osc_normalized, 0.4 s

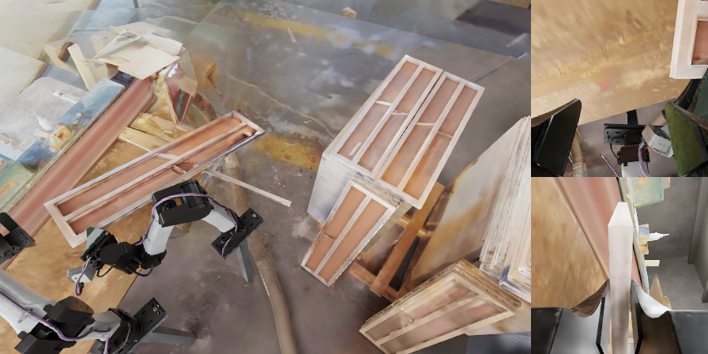R 281 128 172, 92 38 -3, 12 -20 97, 18. L 278 272 309, 50 0 -87, 1 -100 0, 87. Camera -335 -32 1060, 35 -36 -86, -72 -69 0

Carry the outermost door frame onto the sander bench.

[0.023, 0.178, -0.169, -0.090, 0.035, -0.017, 1.00, 0.000, 0.000, 0.000, 0.000, 0.000, 0.000, -1.00]
